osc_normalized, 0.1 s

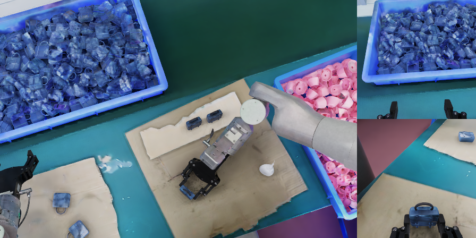R 264 -33 37, -45 76 -47, 86 51 0, 40. L 431 345 158, 78 -3 -62, -3 -100 1, 70. Camera 159 35 1098, 26 -8 -96, -30 -95 0

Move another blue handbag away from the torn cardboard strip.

[-0.005, -0.004, -0.010, 0.000, 0.000, 0.000, 0.05, 0.000, 0.000, 0.000, 0.000, 0.000, 0.000, -1.00]
